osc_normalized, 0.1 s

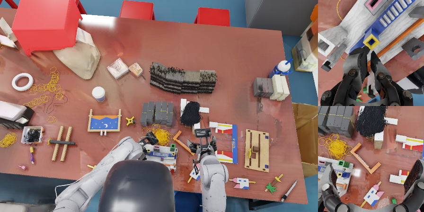R 459 -235 239, 79 13 -59, 16 -99 -1, 121. L 405 46 66, 18 -19 -97, -74 -67 0, 0. Camera 58 -50 1396, 44 2 -90, 8 -100 1

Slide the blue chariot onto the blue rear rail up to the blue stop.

[0.000, 0.000, 0.000, 0.000, 0.000, 0.000, -1.00, -0.003, 0.015, 0.008, 0.000, 0.000, 0.000, 1.00]
